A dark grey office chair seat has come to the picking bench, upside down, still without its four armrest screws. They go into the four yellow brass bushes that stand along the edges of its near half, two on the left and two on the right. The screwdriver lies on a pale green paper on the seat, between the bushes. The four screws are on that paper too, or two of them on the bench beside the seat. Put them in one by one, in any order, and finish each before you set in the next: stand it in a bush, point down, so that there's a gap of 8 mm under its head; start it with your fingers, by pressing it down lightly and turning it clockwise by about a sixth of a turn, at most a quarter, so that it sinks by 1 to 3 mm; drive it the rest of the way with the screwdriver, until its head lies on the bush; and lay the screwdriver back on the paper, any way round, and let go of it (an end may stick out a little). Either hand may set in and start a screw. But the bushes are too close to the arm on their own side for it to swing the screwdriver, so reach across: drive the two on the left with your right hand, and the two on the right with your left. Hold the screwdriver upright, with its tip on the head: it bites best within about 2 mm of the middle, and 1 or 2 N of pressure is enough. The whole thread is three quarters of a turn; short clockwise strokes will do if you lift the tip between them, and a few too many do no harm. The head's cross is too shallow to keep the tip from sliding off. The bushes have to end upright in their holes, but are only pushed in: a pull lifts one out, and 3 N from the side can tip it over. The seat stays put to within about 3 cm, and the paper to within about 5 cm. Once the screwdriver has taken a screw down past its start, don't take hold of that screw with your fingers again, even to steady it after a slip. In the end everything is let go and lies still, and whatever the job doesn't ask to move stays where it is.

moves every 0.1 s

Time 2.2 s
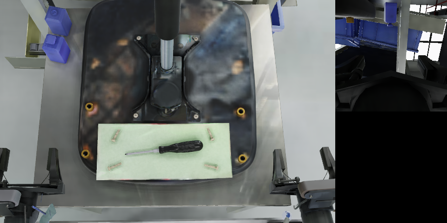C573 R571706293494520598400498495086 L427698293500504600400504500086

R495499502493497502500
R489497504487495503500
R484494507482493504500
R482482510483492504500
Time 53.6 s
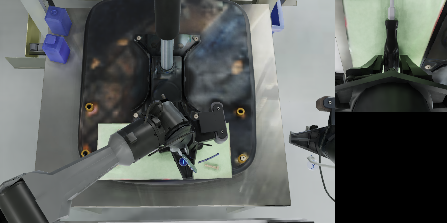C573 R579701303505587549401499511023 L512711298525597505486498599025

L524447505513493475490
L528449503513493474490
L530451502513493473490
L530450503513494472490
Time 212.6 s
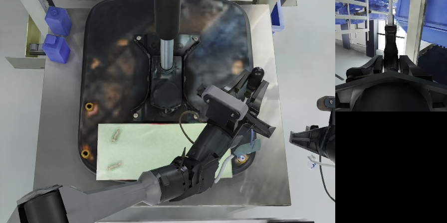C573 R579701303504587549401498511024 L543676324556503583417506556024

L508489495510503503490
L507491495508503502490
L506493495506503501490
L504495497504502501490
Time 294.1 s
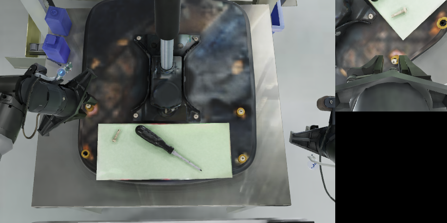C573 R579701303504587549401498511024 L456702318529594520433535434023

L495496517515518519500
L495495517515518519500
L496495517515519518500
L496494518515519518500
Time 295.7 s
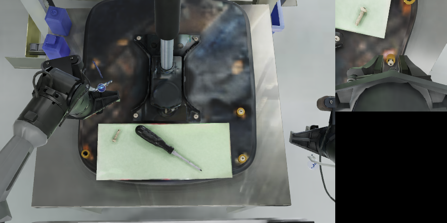C573 R579701303504587549401498511024 L455707318498598517403502478023

L498490517510504502500
L499492514508503501500
L500494508505502500500
L500496504503501500500
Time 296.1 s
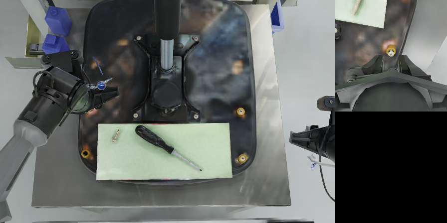C573 R579701303504587549401498511024 L454705322497597524402501481023

L500497502
L500498501
hold
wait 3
L500505499
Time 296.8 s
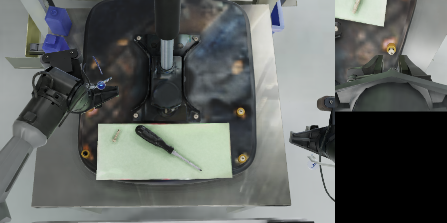C573 R579701303504587549401498511024 L454705322497597525402502481023

L501509499498500501500
L501512499497500501500
L500513498496500501500
L500515498496500501500
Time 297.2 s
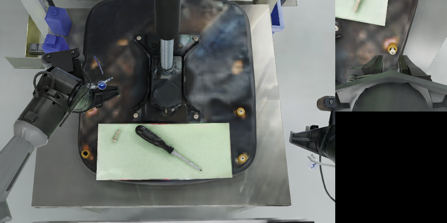C573 R579701303504587549401498511024 L455705322497597525402502481023

L500517497495500502500
L499517497495499502500
L499516497496499501500
L500515497496500501500
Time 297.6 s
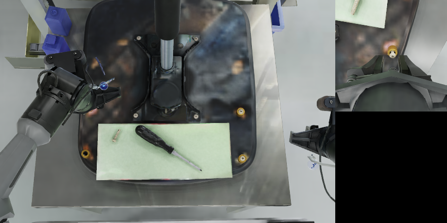C573 R579701303504587549401498511024 L455708322496597524402501482023

L500512497496500501495
L499511497496500501495
L499509496497499501494
L499508496497499501494
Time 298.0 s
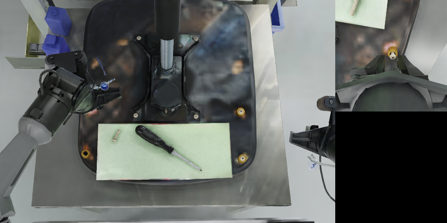C573 R579701303504587549401498511024 L455709322496597523402501482016

L499509496497499501494
L499508496497500501494
L499507497497500501495
L500505498498499500495
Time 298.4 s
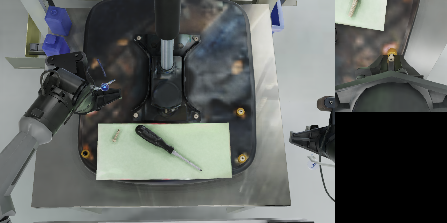C573 R579701303504587549401498511024 L455710322496597522402500482007

L500504498498499500495
L500503498499500500495
L500503498499500500495
L500503498
L499503499
L499503499499500500507
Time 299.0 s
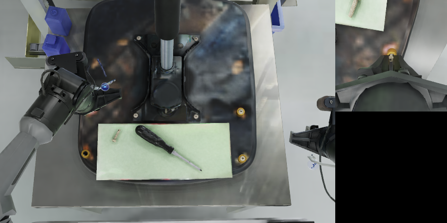C573 R579701303504587549401498511024 L455710322496597522402500482005

L499502499
L499502499
L499502499
L499502499
L499502499
L499502499
L499502499
L499503499
L499504499
L499504499499507501500
L499504499499515501500
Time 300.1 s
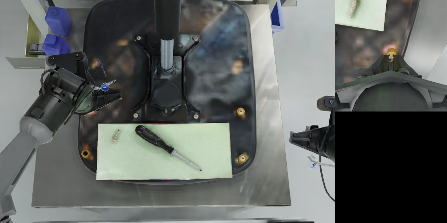C573 R579701303504587549401498511024 L455710322496598522401499485005

L499504499499521501500
L500504499499523500500
L500504499500523500500
L500504499500523500500
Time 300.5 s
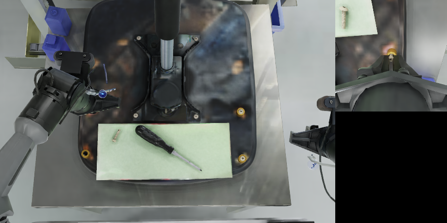C573 R579701303504587549401498511024 L455710322501598522400499510005

L500504499500523500500
L500504499499523500500
L500504499499524500500
L500504499500524500500
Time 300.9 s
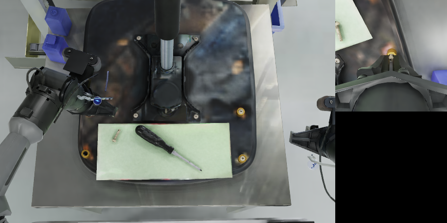C573 R579701303504587549401498511024 L455710322507598520406499535005

L500504499500524500500
L500504499500523500500
L500504499499523500500
L500504499499523500500
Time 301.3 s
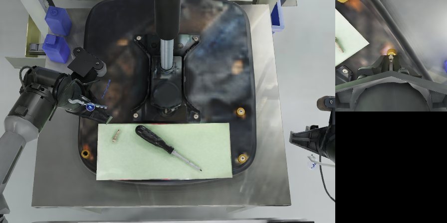C573 R579701303504587549401498511024 L455710322512598519419499559005

L500504499499523500500
L500504499499523500500
L500504500498516500500
L500504500498508500500
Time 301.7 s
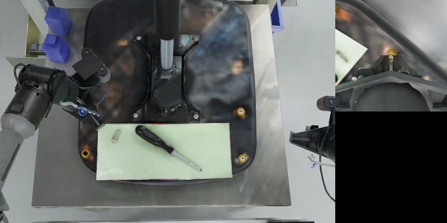C573 R579701303504587549401498511024 L455710321515598516435498576005

L500504500498502499500
L500503500
L500504500
L500504500
L500504500
L500504500
L500504500498500499519
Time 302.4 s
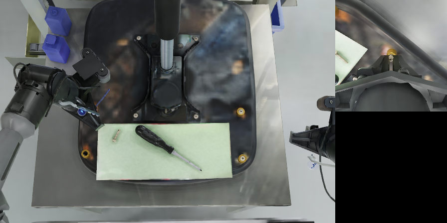C573 R579701303504587549401498511024 L455710321515598516435498576008

L500504500498500499519
L500503500498499499511
L502496501
L503493501
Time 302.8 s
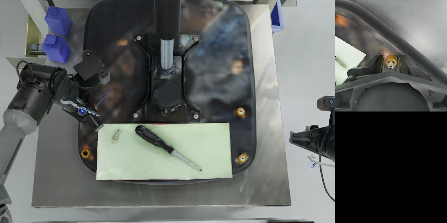C573 R579701303504587549401498511024 L454713321515598512435500576022

L503493501
R492496501499496499500 L501483501502499498500
R484492502497491499500 L499473501503497498500
R471491503495486500500 L494471499503491497500
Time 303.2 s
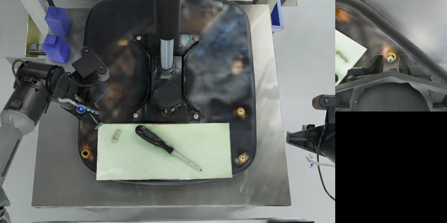C573 R576699303501587549400499505024 L455709322516598514434500575022

R463493503493483500500 L488475496504485496500
R472497502494487500500 L490484496503487497500
R470499501494487500514 L487489495502486497500
R466499501494486500514 L484493495502485497500
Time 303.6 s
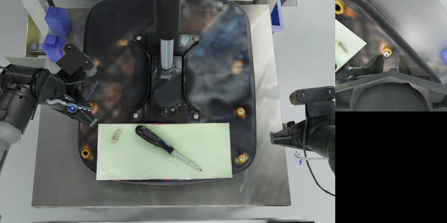C573 R566697305493590543401498488033 L451703321517596520424499565022

R467499500494487500507 L485495495502486498500
R465498500494487500500 L484495496503485498500
R463498499494487500500 L483496497504485498500
R462498499494487500500 L482497498505485499500
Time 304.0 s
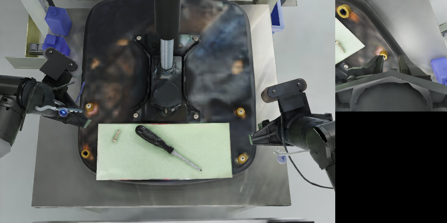C573 R553697306486592537404497472037 L446702318516596524415501552022

R461498498495487500500 L480497498505485499500
R459498498495487500500 L479498498505485500500
R458497497495487500500 L479498498505485500500
R458497496495488500500 L478499498506485500500
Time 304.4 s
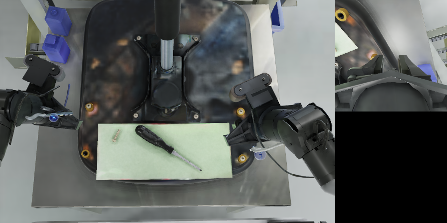C573 R539696306481593530410496457037 L440701315513595530408500538022

R458497495495488499500 L478499499506485500500
R458497495496488499500 L478500499506485500500
R458497494496488499500 L477500499506485500500
R458496493497488499500 L477500499506485500500
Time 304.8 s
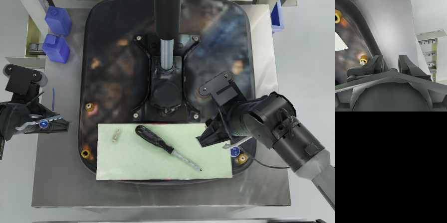C573 R525696306478595524417495445037 L434700312508593536403500523022

R460496493497488499500 L477500499506486500500
R460496492498489500500 L477500499506485501500
R459496492499488500500 L476501498506485501500
R460495491499489500500 L476501499506485501500
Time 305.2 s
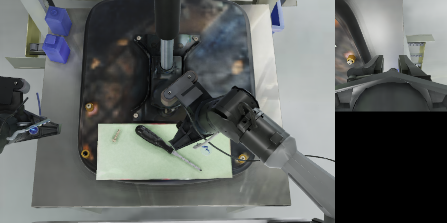C573 R512697306477595520424495436037 L428700310504592540400500509022

R460496491500488500500 L476501499507485501500
R461496491501488500500 L476501499507485501500
R465496491501488500500 L476500499507486501500
R479493492501491500500 L483500502505491502500
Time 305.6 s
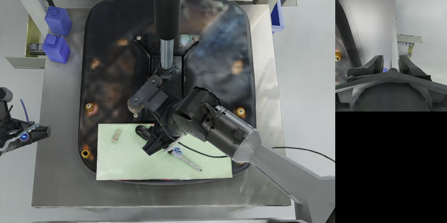C573 R498699305475595516432495427037 L422700307498590544400501493022

R484493494502492500500 L484500503505492502500
R486494494502492499500 L485500503505492502500
R486494494503492499500 L484501503505492502500
R488494494503492499500 L485501504504492502500
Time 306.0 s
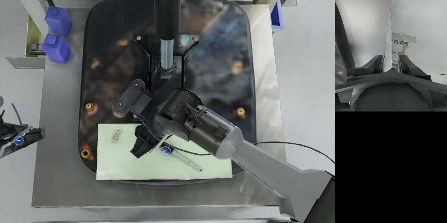C573 R490702304475596514439496421037 L418700304493588547401501484022

R494491495503494500500 L488500505503494502500
R498491497503496500500 L491500507503497502500
R501492498503497501500 L493500507503499503500
R501493498503497501500 L494500508502499503500
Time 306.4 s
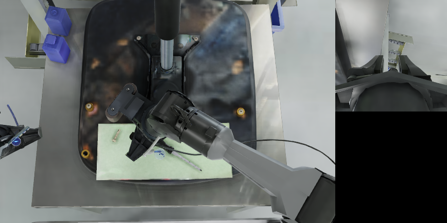C573 R488704304476596514441497419037 L417700304492588547402502480022

R501494498503497501500 L495500508502500503500
R502495497502497501500 L495500509502500503500
R503495496502498501500 L496501508
R503492496 L497502506
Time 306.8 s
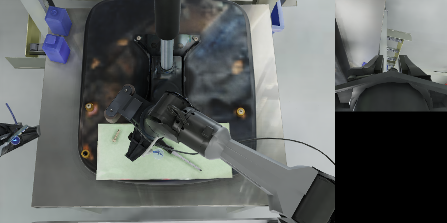C573 R487706304476596514443498418037 L415700305490587549402500480022

R504490496 L499502503
R504489496
R504488496
R505488496
R505488496
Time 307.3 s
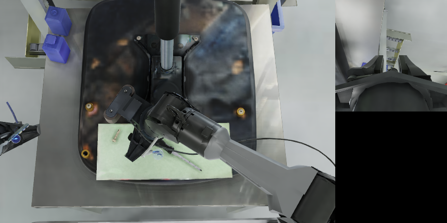C573 R487707304476596514443498418037 L415700306489587549402499480022

R504488496
R503489497
R503492498
R502497499
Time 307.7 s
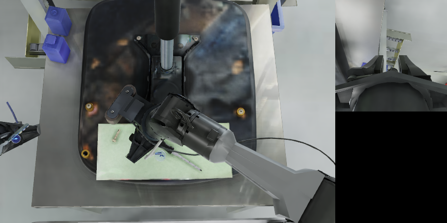C573 R488704304474595516443498418037 L415700306489587549402499480022

R502500499
hold
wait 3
R500510500499500498500
R500517500498500496500
